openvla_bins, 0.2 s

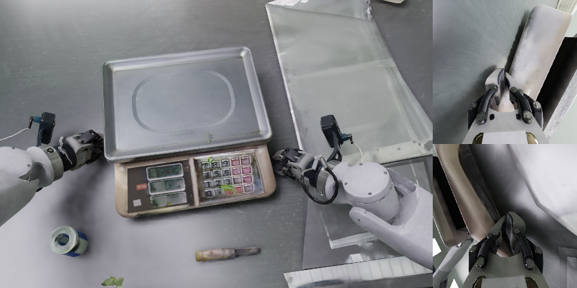R 137 28 830, -55 -26 79, 51 65 57, 0. L -251 -11 843, 53 -32 79, 41 -72 -56, 0. Camera 798, 0 -38 -92

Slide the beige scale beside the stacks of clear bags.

132 135 125 129 128 133 0 132 132 127 128 128 130 0
